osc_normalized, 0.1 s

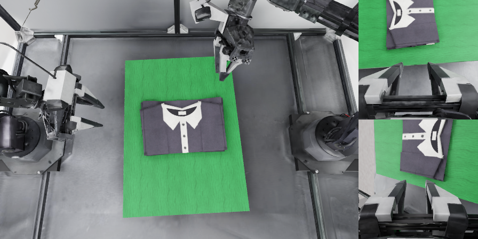R 136 -111 246, -53 24 -81, 84 11 -52, 31. L 26 192 235, 0 -64 -77, -100 1 0, 41. Camera -156 -7 799, 29 0 -96, 0 -100 0

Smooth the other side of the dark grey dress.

[0.000, -0.002, -0.003, 0.005, -0.003, 0.006, 0.11, 0.000, 0.000, 0.000, 0.000, 0.000, 0.000, -0.20]
